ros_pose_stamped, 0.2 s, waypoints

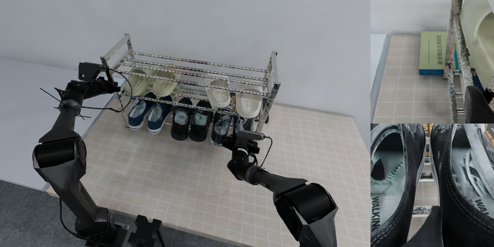R 467 -114 119, 92 -4 -39, -3 -100 4, 76. L 485 465 281, 88 1 -48, 1 -100 -1, 20. Camera -96 -20 789, 65 18 -74, 27 -96 0
right_pose: {position: {x: 0.4674, y: -0.1143, z: 0.1192}, orientation: {x: 0.835, y: 0.000, z: 0.550, w: 0.026}}
right_gripper: {position: 0.0758}
left_pose: {position: {x: 0.4855, y: 0.4654, z: 0.2805}, orientation: {x: -0.860, y: -0.003, z: -0.510, w: 0.006}}
left_gripper: {position: 0.0202}

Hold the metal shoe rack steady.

right_pose: {position: {x: 0.4765, y: -0.1131, z: 0.1146}, orientation: {x: 0.832, y: 0.000, z: 0.554, w: 0.026}}
right_gripper: {position: 0.0351}
left_pose: {position: {x: 0.4855, y: 0.4654, z: 0.2805}, orientation: {x: -0.859, y: -0.001, z: -0.512, w: 0.005}}
left_gripper: {position: 0.0000}
